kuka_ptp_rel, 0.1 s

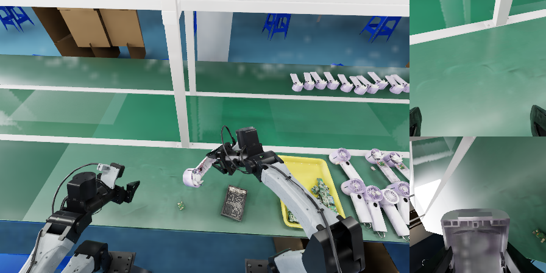R joints 24 85 69 -29 -32 73, 333 -66 212, 33 73 -60, -43 -45 -78, 40. L joints -6 36 30 -28 11 5, 251 252 167, 79 -27 -56, -30 -95 3, 91. Camera -57 -54 832, 63 2 -78, 5 -100 1

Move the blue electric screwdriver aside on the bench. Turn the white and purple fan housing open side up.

R: PTP_REL {A1 0.56, A2 2.28, A3 2.83, A4 -3.49, A5 1.91, A6 1.44}
R: GRIP(9.4)
L: PTP_REL {A1 0.24, A2 -0.09, A3 0.01, A4 -0.01, A5 0.45, A6 0.09}
L: GRIP(92.3)
